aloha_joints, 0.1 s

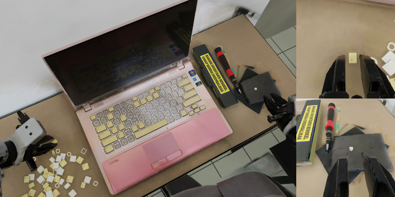R joints 47 -35 -33 -3 53 -2 24, 128 -406 53, 89 -22 -40, -24 -97 -1, 16. L joints -58 52 -50 38 -22 2 -71, 326 138 13, 6 -61 -79, -100 -9 0, 16. Camera 70 -1 671, 33 -20 -92, -51 -86 0
[-1.008, 0.907, -0.876, 0.657, -0.392, 0.033, -1.239, 0.19, 0.816, -0.612, -0.569, -0.048, 0.933, -0.029, 0.422, 0.20]

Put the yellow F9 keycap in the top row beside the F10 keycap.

[-0.997, 0.913, -0.878, 0.640, -0.393, 0.041, -1.229, 0.20, 0.816, -0.612, -0.569, -0.048, 0.933, -0.029, 0.422, 0.20]
